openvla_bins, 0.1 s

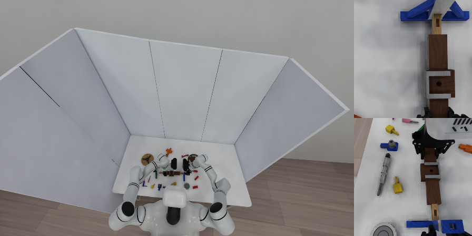R 80 491 1228, -32 59 74, 2 -77 63, 24. L -103 514 1264, 1 64 77, -3 77 -64, 30. Camera 1334, -2 -63 -77

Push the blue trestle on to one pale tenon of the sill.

128 128 128 128 128 128 0 133 127 128 128 128 128 0
